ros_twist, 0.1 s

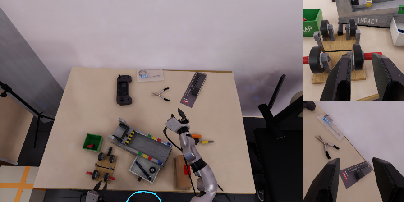R 484 -119 231, 94 28 -21, 35 -64 69, 42. L 156 224 75, 93 -24 -26, -25 -97 0, 25. Camera 67 -24 1099, 48 3 -88, 5 -100 -1

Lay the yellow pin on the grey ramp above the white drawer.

right_twist: {linear: {x: 0.037, y: -0.094, z: -0.007}, angular: {x: 0.46, y: 0.22, z: -0.54}}
right_gripper: {position: 0.042}
left_twist: {linear: {x: 0.000, y: 0.000, z: 0.000}, angular: {x: 0.00, y: 0.00, z: 0.00}}
left_gripper: {position: 0.026}
